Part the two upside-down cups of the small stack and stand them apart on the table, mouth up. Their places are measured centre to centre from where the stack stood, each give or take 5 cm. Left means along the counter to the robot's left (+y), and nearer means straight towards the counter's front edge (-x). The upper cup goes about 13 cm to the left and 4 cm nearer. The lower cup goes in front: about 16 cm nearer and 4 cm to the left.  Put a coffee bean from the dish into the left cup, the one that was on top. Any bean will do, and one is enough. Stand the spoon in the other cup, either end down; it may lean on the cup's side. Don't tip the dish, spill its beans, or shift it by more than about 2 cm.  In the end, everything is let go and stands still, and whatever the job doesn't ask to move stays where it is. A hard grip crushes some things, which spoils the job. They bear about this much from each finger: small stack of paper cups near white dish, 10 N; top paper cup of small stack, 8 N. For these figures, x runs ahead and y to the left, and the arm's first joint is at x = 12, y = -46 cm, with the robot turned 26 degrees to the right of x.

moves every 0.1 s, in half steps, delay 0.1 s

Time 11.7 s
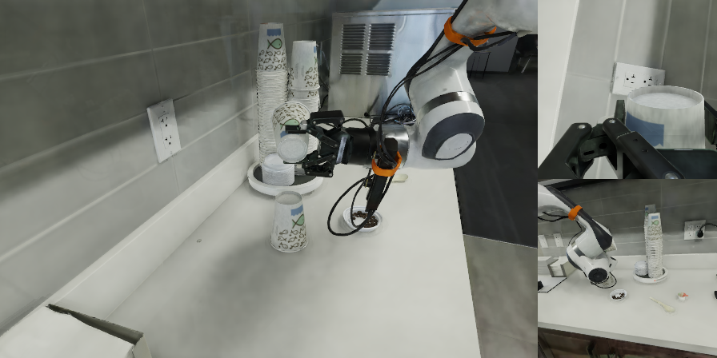C528 R503559396400494497507408462062e593472322

R483514480627506499500
R471516454591500489500
R466516444559498488500
R462522433546496482500
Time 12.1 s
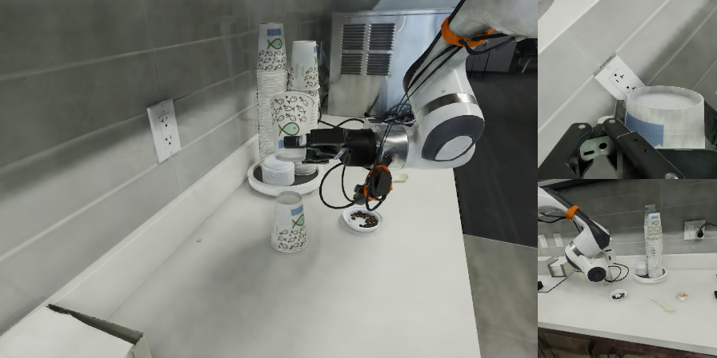C528 R501560391400498494506439421062e590473317

R466526428542494480500
R473524433538494481500
R475532435537494479500
R475542437539494478500
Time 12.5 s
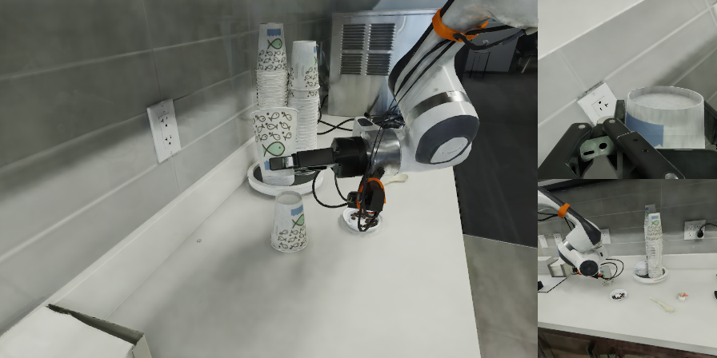C528 R495565379401509490505451413062e591471311

R476542443537494479500
R476552445537492479500
R475562449539492478500
R478560459537492479500
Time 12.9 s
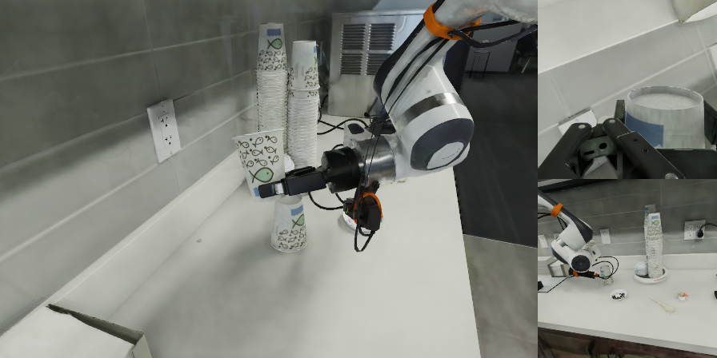C528 R491572370403520487505464407062e591470306

R479574463537492479500
R477586467539490476500
R478586475537490477500
R475596481539490476500
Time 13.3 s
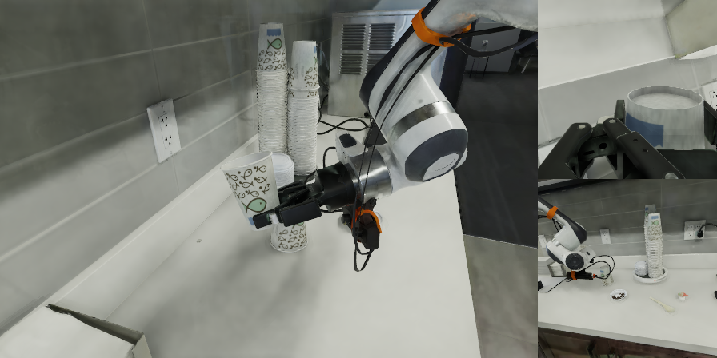C528 R489581362406532486507477403062e588472302

R474600487541490476500
R475596493539490478500
R480602499534494481500
R482606504530496486500
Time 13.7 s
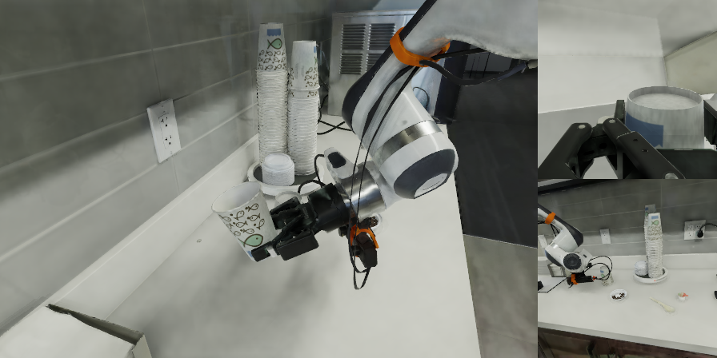C528 R488593358411543485511489401062e582476298

R487602508525498488500
R498594512521500493500
R506584515516500496500
R513562518512500498500
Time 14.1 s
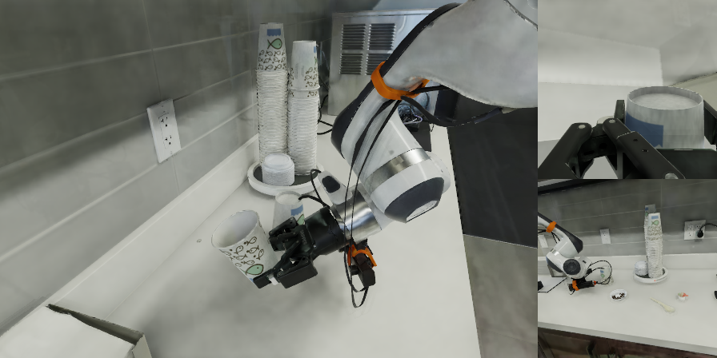C528 R489606357414549487512495401062e576483295

R517544520510500503500
R519528522509500505500
R523522519509502505500
R526520515509502505500
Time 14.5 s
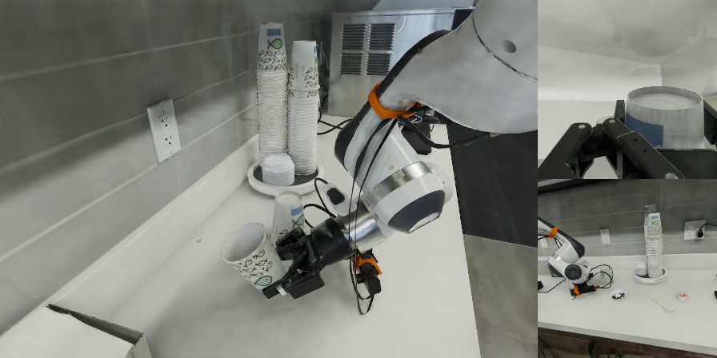C528 R493611359414550487512496401062e573486296

R524518513509502505500
R520514511509500505500
R512510511507500505500
R510510511507500505500
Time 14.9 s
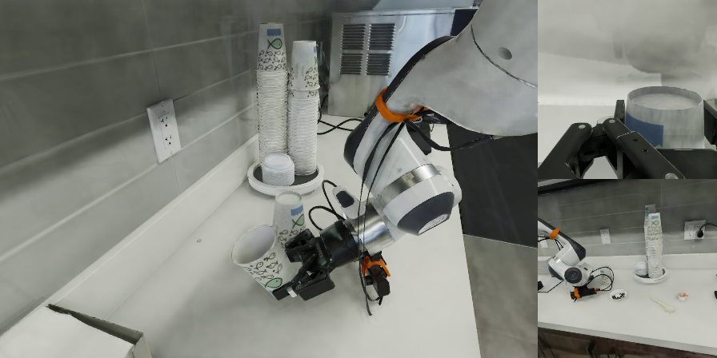C528 R497612359414550487512496401062e573486296

R510510511509500505500
R514512512509500505500
R514514512509500505500
R510512513509502505500
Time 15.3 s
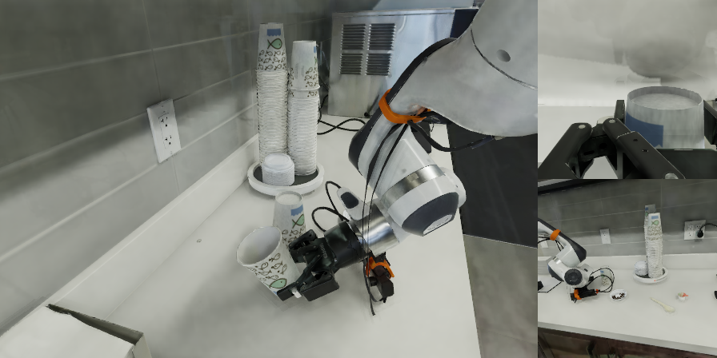C528 R499613359414550487512496401062e573486297

R504510512508502503500
R499508510508502503500
R497506510509500505500
R497506510509500505500
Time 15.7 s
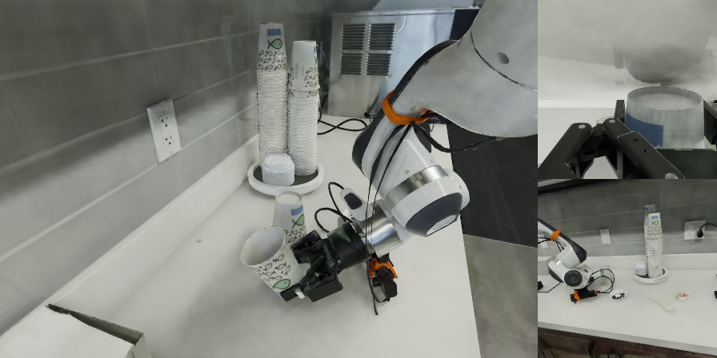C528 R500613359414550487512496401062e573486297

R497506510509500505500
R497508508506502503500
R499506506
R498506502
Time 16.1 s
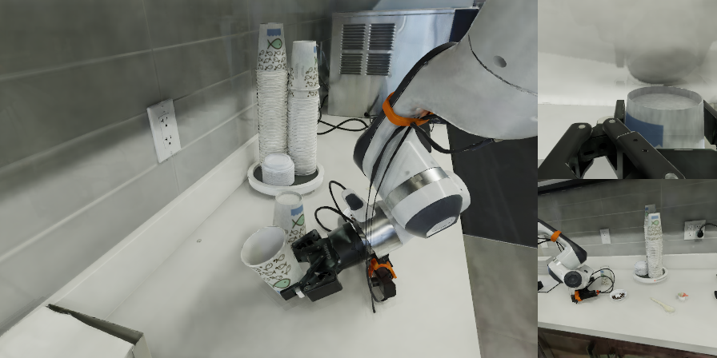C528 R499614361413549490512500401062e573487298

R498504500
hold
hold
hold
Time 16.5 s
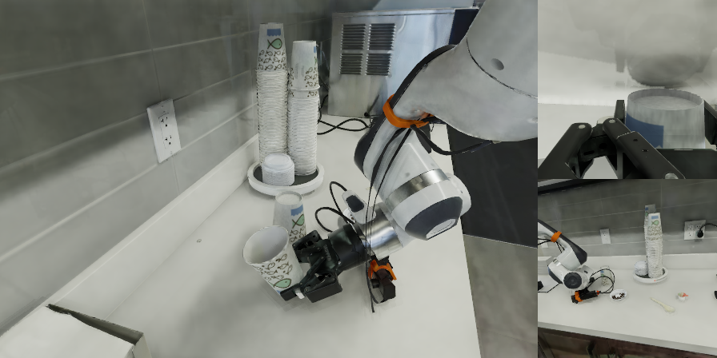C528 R500614361413549490512500401062e572487298

hold
R496498503
R496498503
hold
